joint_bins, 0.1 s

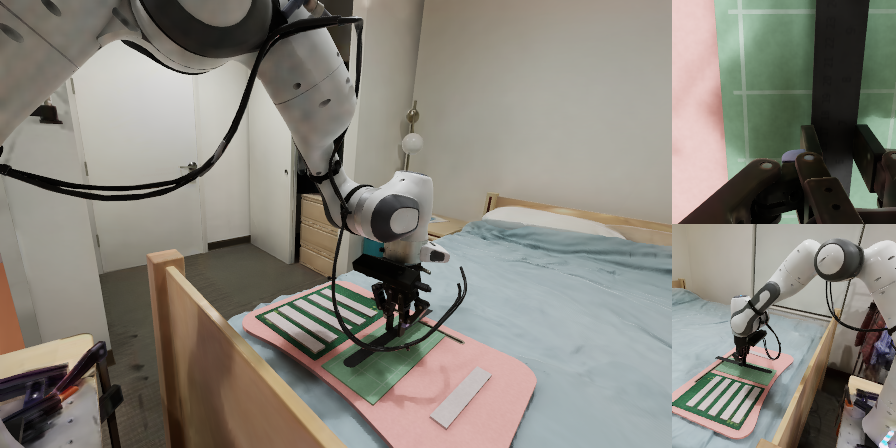R joints -9 42 3 -100 -5 141 -8, 658 -79 71, 0 -2 -100, -10 99 -2, 26. Camera 156 -421 458, 64 72 -26, 76 -65 7

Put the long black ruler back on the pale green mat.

128 131 128 129 128 131 128 0
